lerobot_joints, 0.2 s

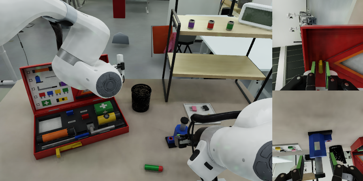R joints 29 -31 11 -171 -94 163 -59, 319 -170 79, 70 12 -71, -16 99 1, 62. L joints -4 2 -30 -131 100 127 -38, 595 194 183, 88 34 -34, -32 -13 -94, 19. Camera -83 26 582, 79 -4 -61, -2 -100 3
{"right_j1.pos": 28.5, "right_j2.pos": -31.3, "right_j3.pos": 10.9, "right_j4.pos": -170.5, "right_j5.pos": -93.6, "right_j6.pos": 162.9, "right_j7.pos": -58.9, "right_grip.pos": 75, "left_j1.pos": -4.4, "left_j2.pos": 2.3, "left_j3.pos": -30.2, "left_j4.pos": -131.5, "left_j5.pos": 99.8, "left_j6.pos": 126.9, "left_j7.pos": -37.7, "left_grip.pos": 24}

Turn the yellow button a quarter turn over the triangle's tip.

{"right_j1.pos": 28.5, "right_j2.pos": -31.3, "right_j3.pos": 10.9, "right_j4.pos": -170.5, "right_j5.pos": -93.6, "right_j6.pos": 162.9, "right_j7.pos": -58.9, "right_grip.pos": 75, "left_j1.pos": -4.4, "left_j2.pos": 2.4, "left_j3.pos": -30.2, "left_j4.pos": -131.5, "left_j5.pos": 99.9, "left_j6.pos": 127.0, "left_j7.pos": -37.7, "left_grip.pos": 22}
